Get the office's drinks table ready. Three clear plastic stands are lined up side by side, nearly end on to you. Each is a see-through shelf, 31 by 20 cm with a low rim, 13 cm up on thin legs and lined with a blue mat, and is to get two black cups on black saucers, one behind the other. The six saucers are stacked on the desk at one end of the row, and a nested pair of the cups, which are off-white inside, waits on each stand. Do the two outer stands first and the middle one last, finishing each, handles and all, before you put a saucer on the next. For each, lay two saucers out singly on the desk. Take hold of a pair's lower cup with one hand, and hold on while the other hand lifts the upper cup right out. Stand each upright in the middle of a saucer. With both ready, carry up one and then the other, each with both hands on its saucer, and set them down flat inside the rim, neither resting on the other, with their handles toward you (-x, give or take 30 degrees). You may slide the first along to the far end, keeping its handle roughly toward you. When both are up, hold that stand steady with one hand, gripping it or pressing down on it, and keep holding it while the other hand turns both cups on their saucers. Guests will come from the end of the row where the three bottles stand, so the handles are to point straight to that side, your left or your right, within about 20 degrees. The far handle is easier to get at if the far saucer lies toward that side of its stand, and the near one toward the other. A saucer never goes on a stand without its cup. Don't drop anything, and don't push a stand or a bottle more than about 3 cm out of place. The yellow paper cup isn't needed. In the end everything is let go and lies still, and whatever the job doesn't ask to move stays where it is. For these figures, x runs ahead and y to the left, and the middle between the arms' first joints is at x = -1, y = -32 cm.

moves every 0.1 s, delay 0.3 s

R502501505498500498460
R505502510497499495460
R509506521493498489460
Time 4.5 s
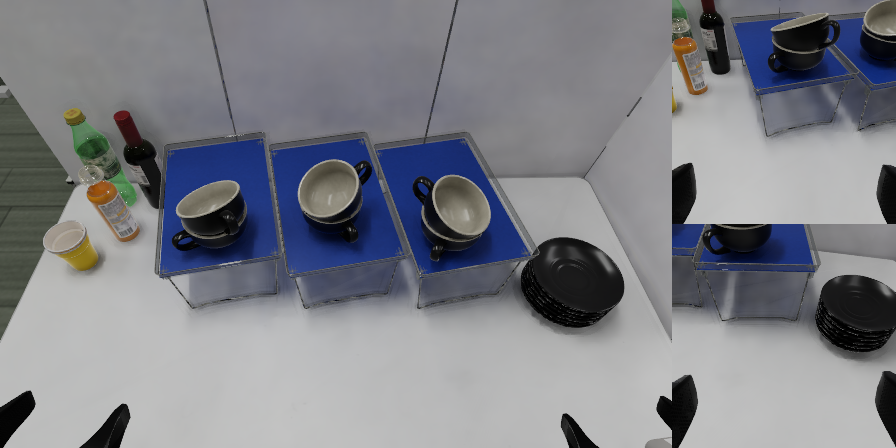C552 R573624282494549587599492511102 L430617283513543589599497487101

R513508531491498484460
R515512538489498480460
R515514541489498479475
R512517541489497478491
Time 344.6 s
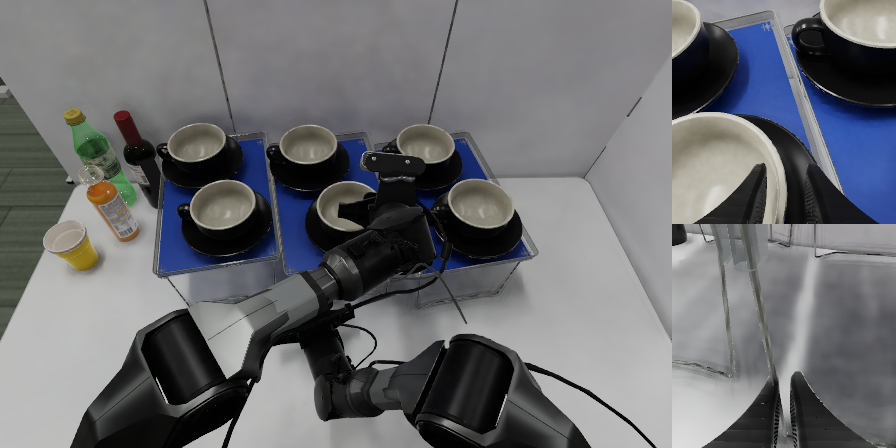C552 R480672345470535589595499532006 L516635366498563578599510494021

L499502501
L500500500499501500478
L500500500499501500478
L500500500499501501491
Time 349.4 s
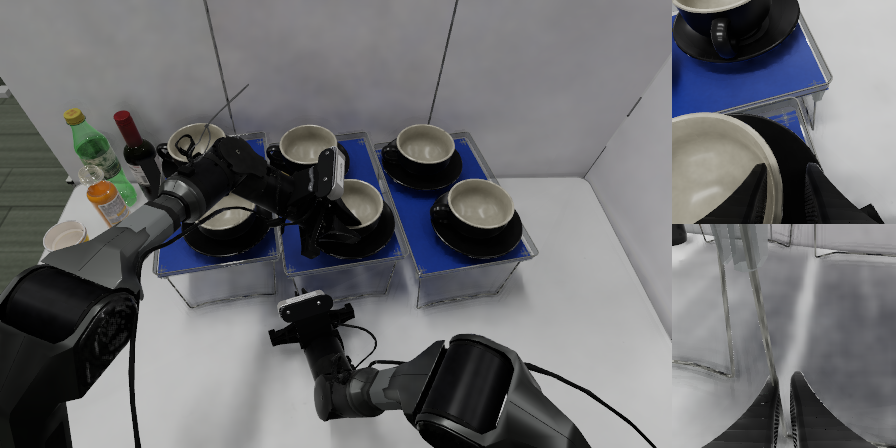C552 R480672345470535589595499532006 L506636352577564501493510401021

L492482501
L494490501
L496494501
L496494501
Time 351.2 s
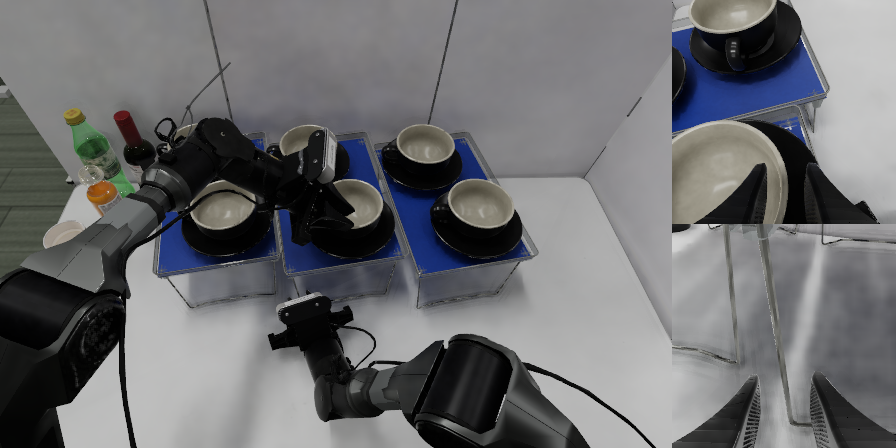C552 R479674344468539587594499535029 L503628352577564502493511401021

R503494503502502501500
R504495498 L496498498499498501500
R504495494 L492495496499496501500
R508492485 L482491492498490502500
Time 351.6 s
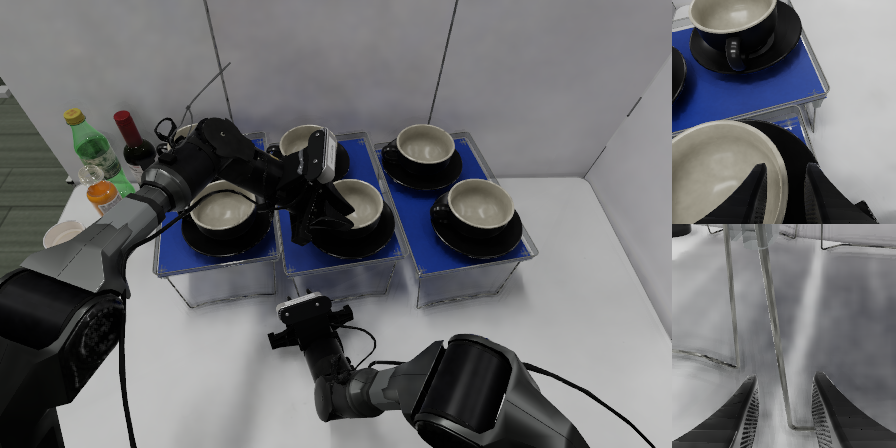C552 R480673344469537588594499534029 L503628352577564502493511401021

R511488478 L475489489497484502500
R520483477498499501500 L471489488496481502500
R528479480496499501500 L471491490497480502500
R527481485496499501500 L476494492498484502500
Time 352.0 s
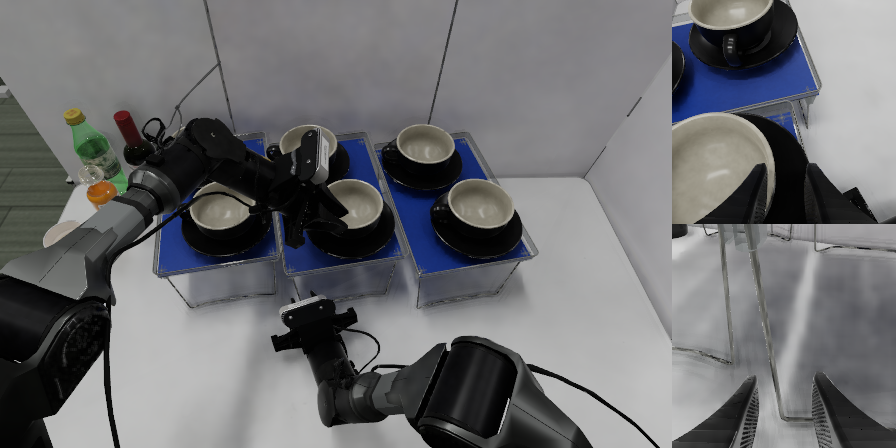C552 R483672341470537588594497533029 L498625348576565505500508400021

R528482488495498501500 L478496493498485502500
R532484490493497500500 L479497493498485501500
R536484490492497500500 L478498493498485501500
R527488492494497500500 L483498496499488501500
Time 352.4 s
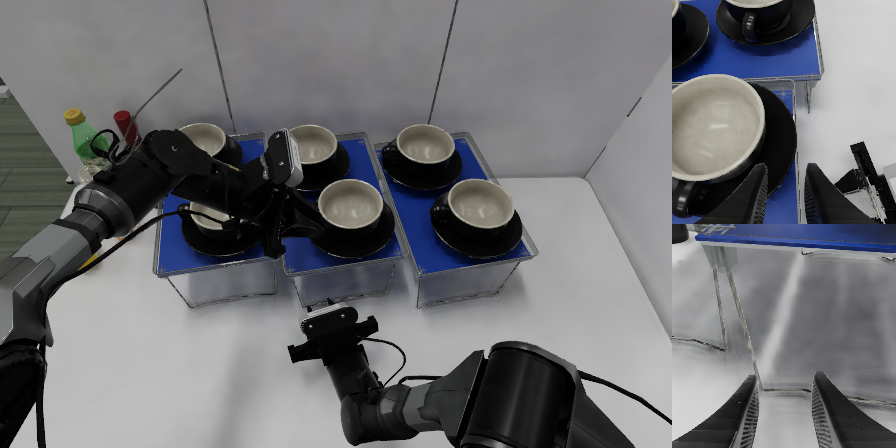C552 R491665335469538587594499534029 L490621344572567517518505402021

R527489491494497500500 L482499495499488501500
R530488490493497500500 L481499494498487501500
R536486489492497500500 L478499492498486501500
R527490492494498500500 L482499495499489501500
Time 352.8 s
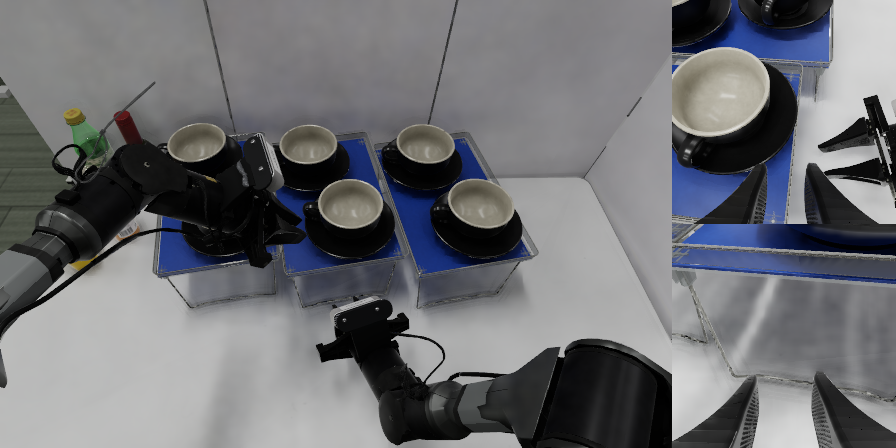C552 R501659333468543584594501535029 L484620341569568524529504404021

R527491491494498500500 L482500495499488501500
R530489490494497500500 L480500494499487501500
R537487489493497499500 L477500492499485501500
R528491490494497499500 L482500494499488501500
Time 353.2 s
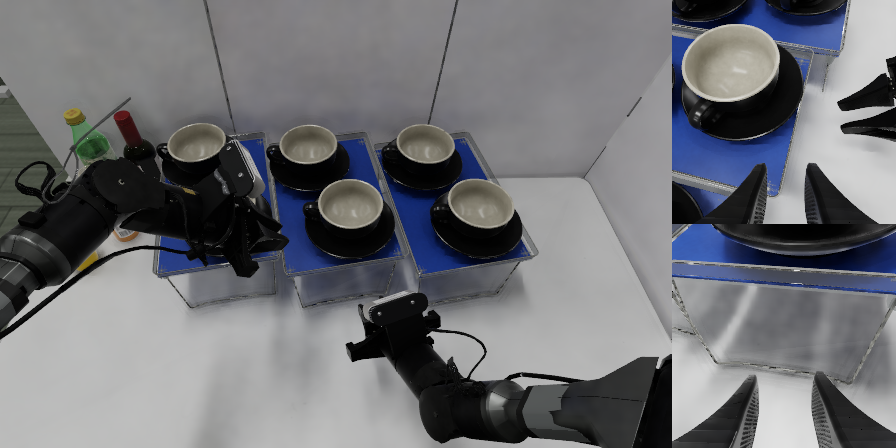C552 R512654330466547581593504536029 L478619337565570531541503409021

R528491490494498499500 L481500494499488501500
R531490490493498498500 L480500493499487501500
R537487489493498498500 L476500492499486500500
R527492490494497497500 L481501495500489500500
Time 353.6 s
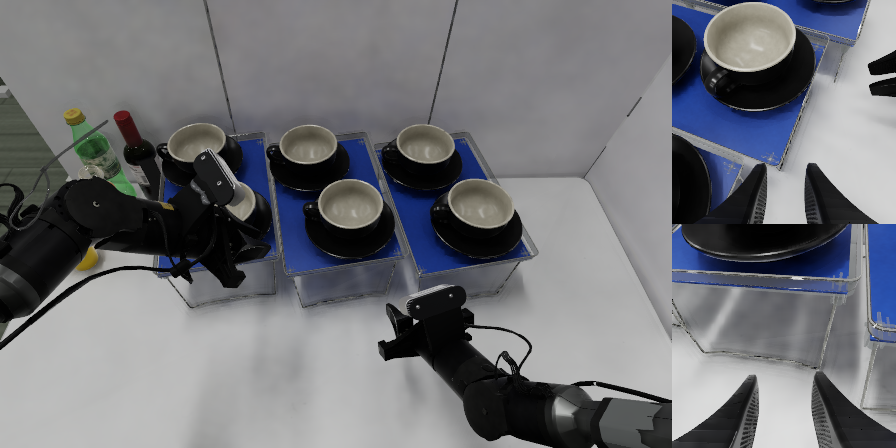C552 R523649327465551578593508537029 L472619333559571538553502415021

R527491489494498497500 L481501495500488500500
R530488489494499497500 L480501493500487501500
R536485488493500496500 L477501491500485501500
R527490489494499496500 L481501494500488500500
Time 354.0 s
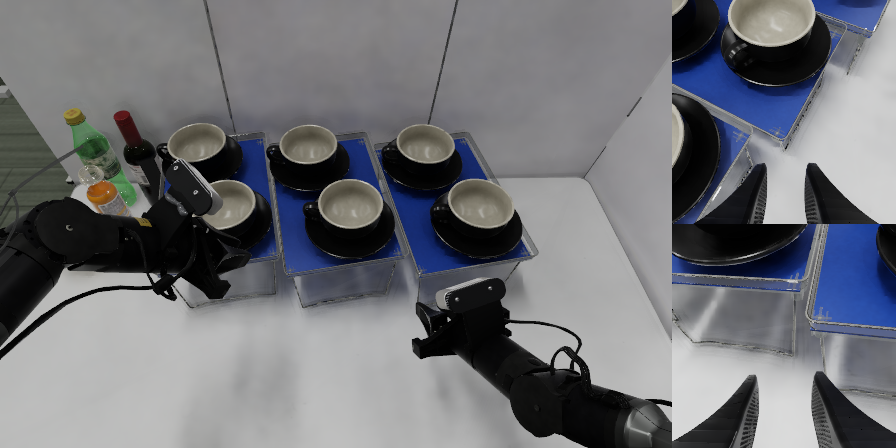C552 R532644326465555576593509537029 L466618330554572543562501422021

R525486488494500495500 L480501495500488500500
R527480489494501495500 L479501493500487500500
R532475488493503495500 L476501491500486500500
R525481490494503495500 L481501494500489500500
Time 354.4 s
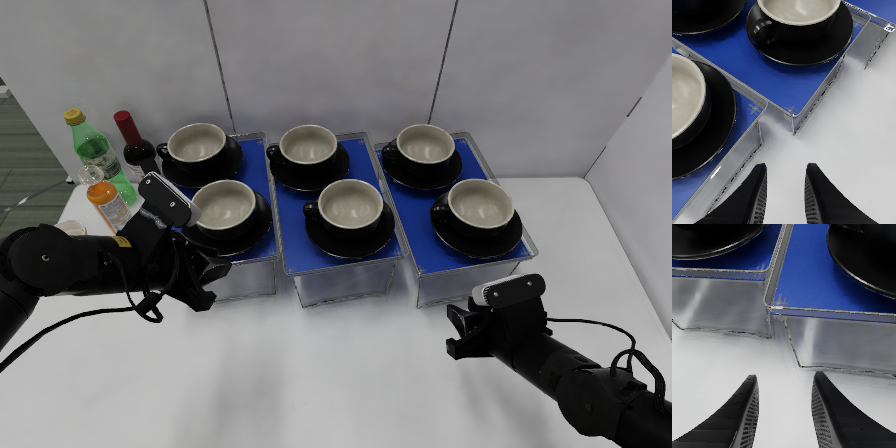C552 R543640322467560573593509535029 L460618326547573549572501430021

R524480487494503495500 L481501494500489500500
R526477485494504494500 L480501493500487501500
R531472483493506493500 L477502490500486501500
R524478486494505494500 L481502493500488500500
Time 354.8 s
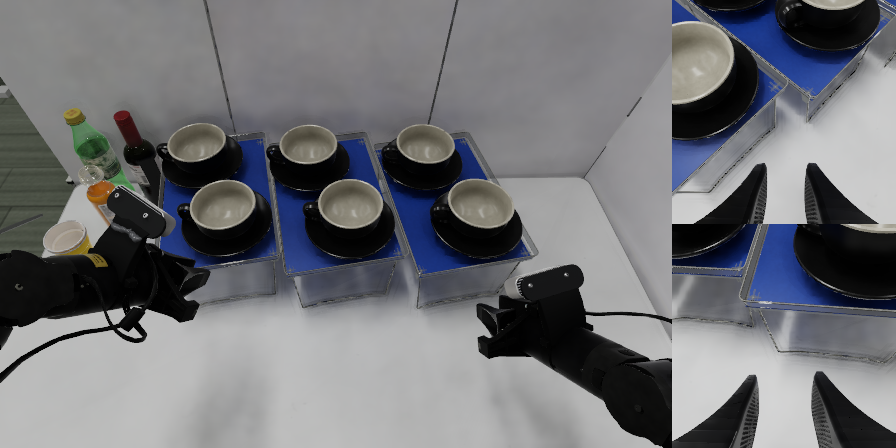C552 R551633319472565570595507532029 L453618323541573554580500440021

R523479485494505494500 L479502491500487500500
R522479485494505494500 L477502490500486500500
R522478485494506494500 L476502489500486500500
R516485489496504496500 L478503489500487501500
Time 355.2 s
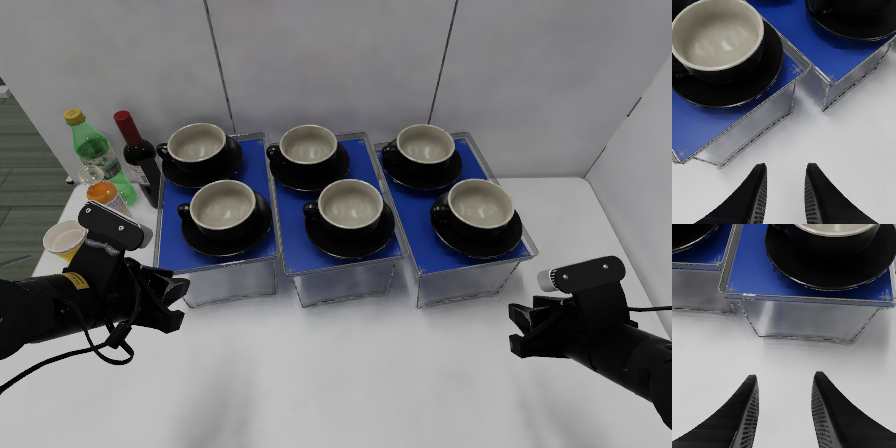C552 R559625314480571567596502526029 L446619319532574559588500452021

R511492493497503497500 L481503490499488500500
R507495496 L484503492499490500500
R505495497 L486503494499492501500
R504495498 L489503495499493500500
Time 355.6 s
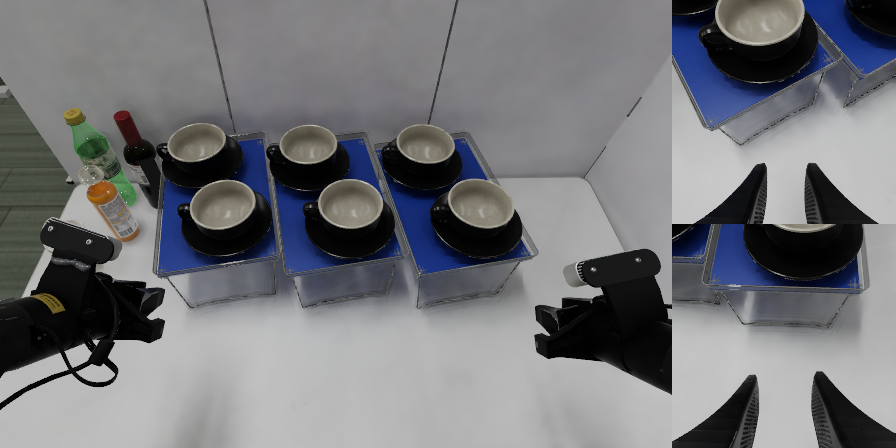C552 R564620311486575565598500522029 L439619315522574564594501466021

R504496498 L491503496500494500500
R503496498 L492503497500495500500
R503496498 L492502497500495501500
R502497498 L491502497500495501500
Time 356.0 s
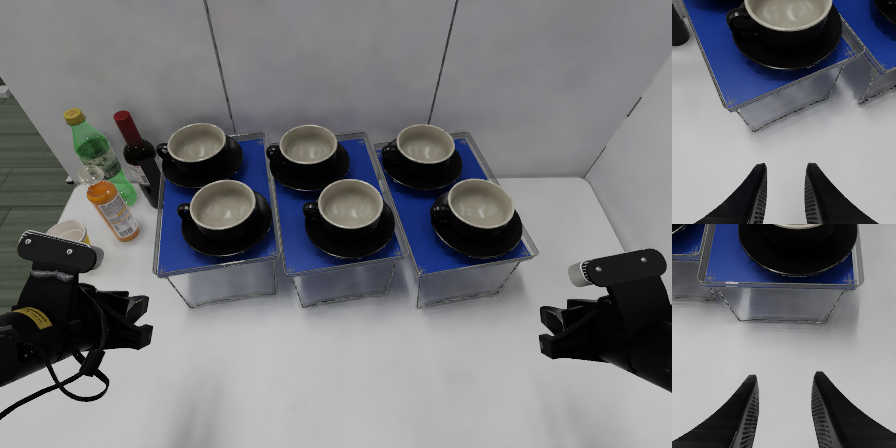C552 R565620311487575565598499521029 L436619313518574565596501473021

R501497499 L493502497499496501500
L496502499
L498502500
L498501501
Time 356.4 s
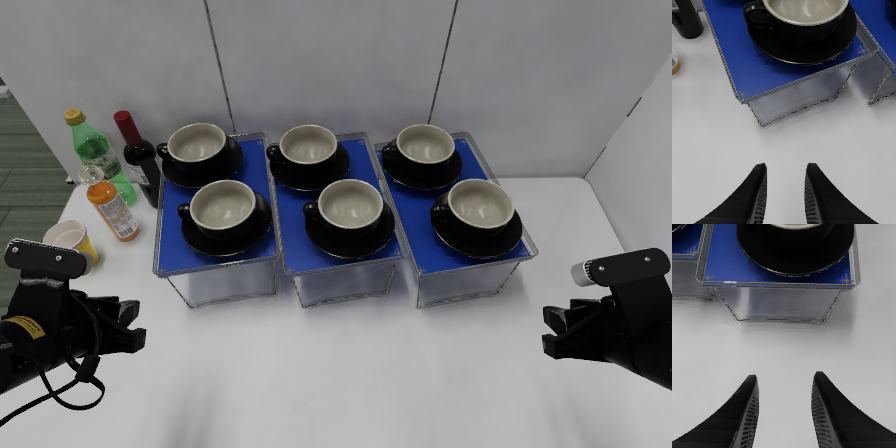C552 R565619310487575565598499521029 L433619311514574566597502478021

L499501502
L499501502
hold
hold
hold
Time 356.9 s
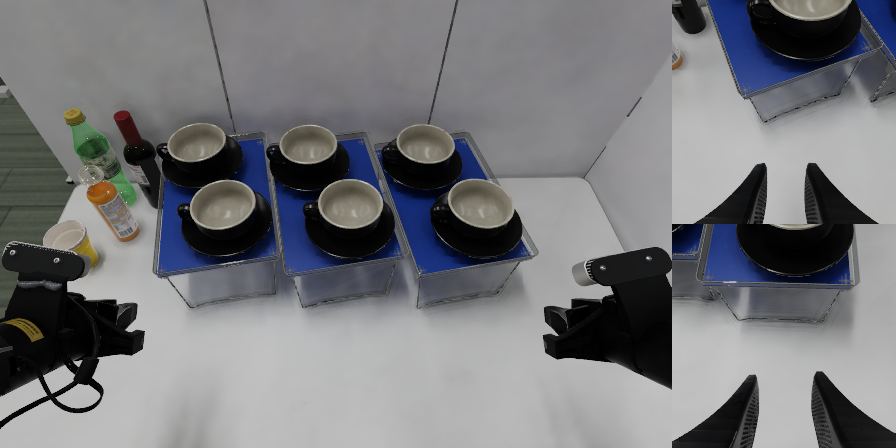C552 R565619310487575564598498521029 L433620311513575565598501479021

hold
hold
hold
hold
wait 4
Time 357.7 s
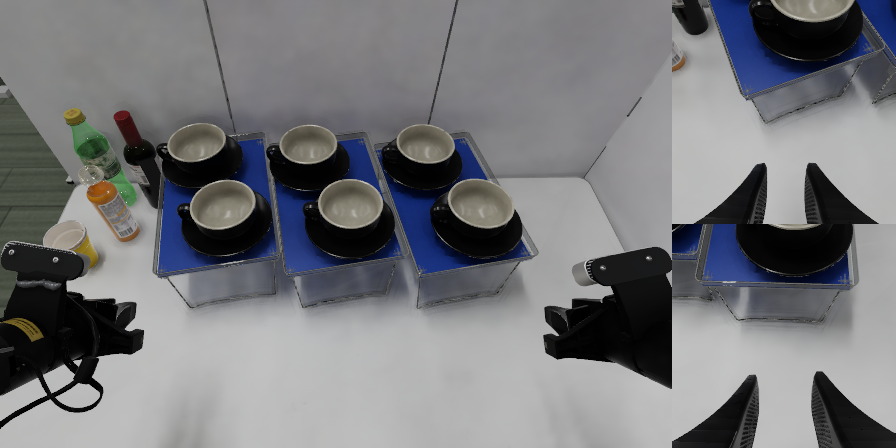C552 R566619310487575565598498521029 L433620311513574566598502479021

hold
hold
hold
hold
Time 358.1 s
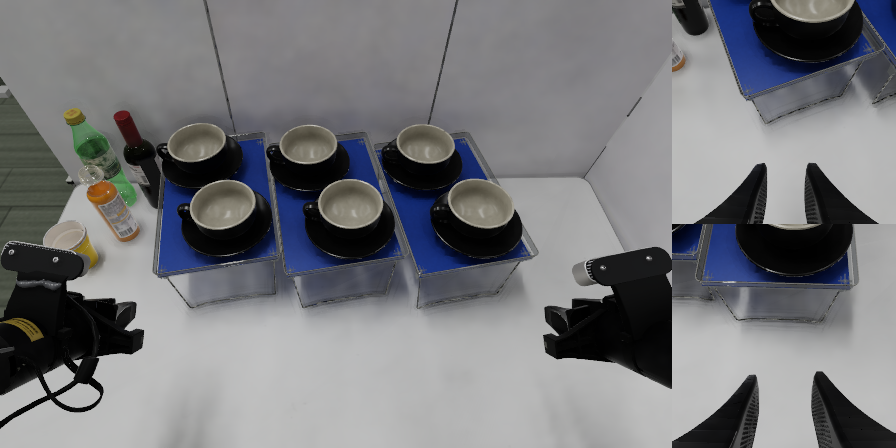C552 R566619310487575565598498521029 L433620311513574566598502479021

done
